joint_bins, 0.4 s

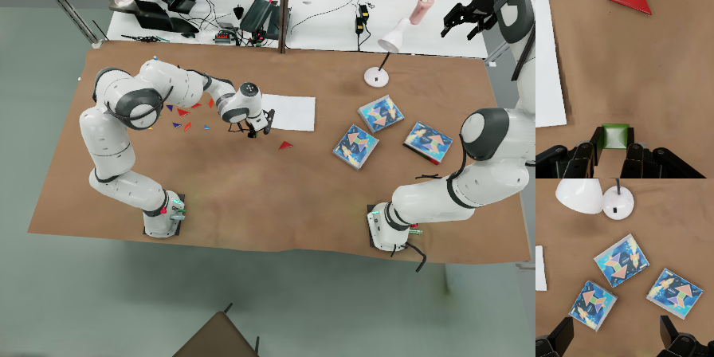R joints -4 2 -3 -80 2 82 -4, 547 -582 518, 0 5 -100, -3 -100 -5, 87. L joints -18 27 -28 -124 24 146 37, 391 124 48, 0 -1 -100, -99 17 0, 28. Camera -209 18 1172, 31 2 -95, 6 -100 0

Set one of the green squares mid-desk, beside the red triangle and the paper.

128 128 128 128 128 128 128 254 103 149 131 152 139 121 108 0
